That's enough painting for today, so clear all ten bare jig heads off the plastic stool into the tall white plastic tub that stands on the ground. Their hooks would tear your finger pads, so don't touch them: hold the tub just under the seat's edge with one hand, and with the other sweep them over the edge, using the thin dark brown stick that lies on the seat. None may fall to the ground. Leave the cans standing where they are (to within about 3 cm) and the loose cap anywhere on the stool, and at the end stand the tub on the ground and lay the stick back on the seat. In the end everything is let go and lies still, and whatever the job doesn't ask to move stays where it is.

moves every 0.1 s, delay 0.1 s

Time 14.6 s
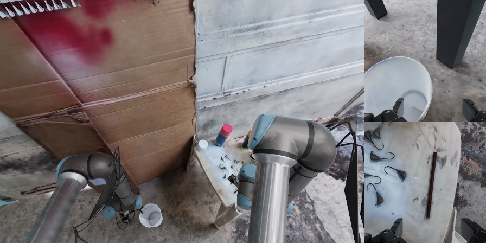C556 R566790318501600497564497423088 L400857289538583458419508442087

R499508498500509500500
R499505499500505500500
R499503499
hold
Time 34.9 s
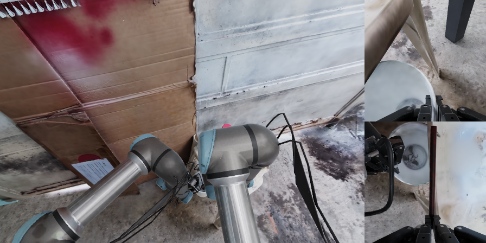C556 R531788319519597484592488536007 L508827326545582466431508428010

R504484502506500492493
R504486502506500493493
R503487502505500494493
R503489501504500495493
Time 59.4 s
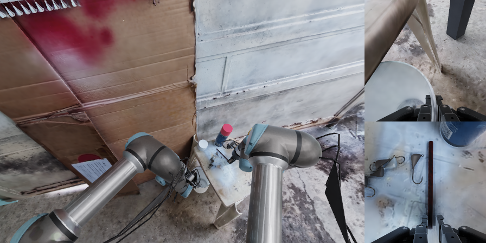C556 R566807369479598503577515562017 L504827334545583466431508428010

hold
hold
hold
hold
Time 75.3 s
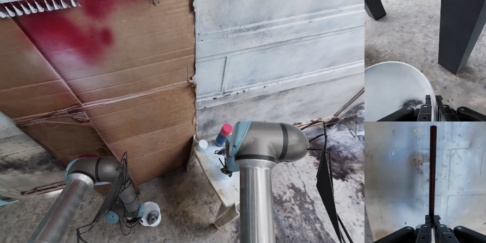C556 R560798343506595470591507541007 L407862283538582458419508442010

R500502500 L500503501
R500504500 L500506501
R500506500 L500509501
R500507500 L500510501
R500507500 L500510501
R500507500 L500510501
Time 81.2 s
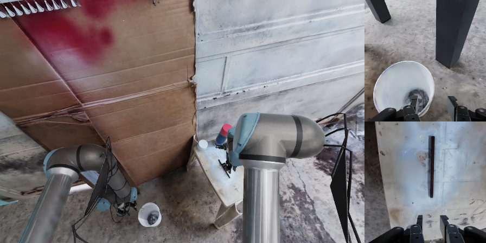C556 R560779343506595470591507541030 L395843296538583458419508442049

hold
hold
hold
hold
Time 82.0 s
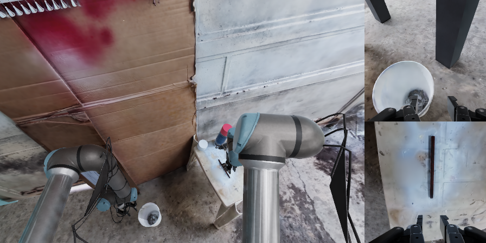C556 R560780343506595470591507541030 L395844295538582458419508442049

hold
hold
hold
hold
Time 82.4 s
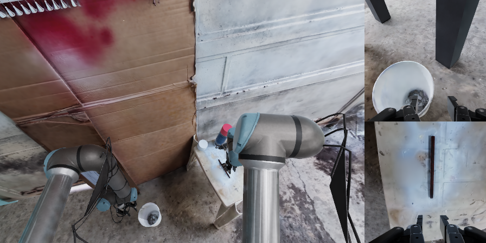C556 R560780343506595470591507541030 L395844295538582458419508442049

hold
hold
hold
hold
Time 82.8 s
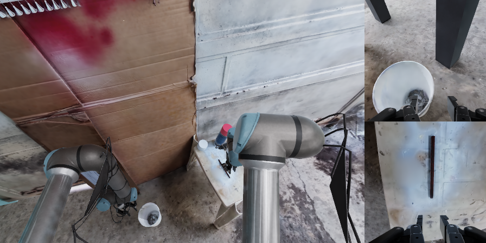C556 R560780343506595470591507541030 L395843295538582458419508442049

done
